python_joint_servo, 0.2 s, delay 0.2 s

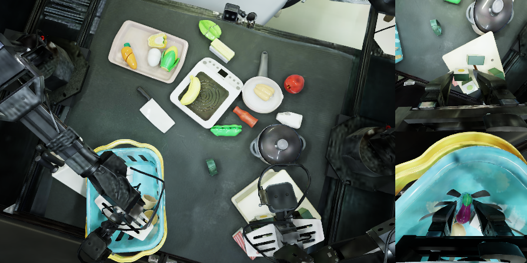R joints -36 30 1 -32 56 95, 355 -133 30, 43 -18 -88, -39 -92 0, 40. L joints 48 4 13 -11 78 113, 236 212 140, -20 -9 -97, -46 89 2, 49. Camera 163 30 750, -13 -4 -99, -26 96 -1
right.servo_j([-0.631, 0.518, 0.020, -0.564, 0.984, 1.663])
right.gripper.move(0.040)
left.servo_j([0.839, 0.068, 0.229, -0.195, 1.364, 1.968])
left.gripper.move(0.049)

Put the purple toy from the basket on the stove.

right.servo_j([-0.635, 0.514, 0.039, -0.562, 0.981, 1.669])
right.gripper.move(0.039)
left.servo_j([0.837, 0.017, 0.108, -0.191, 1.514, 1.936])
left.gripper.move(0.050)
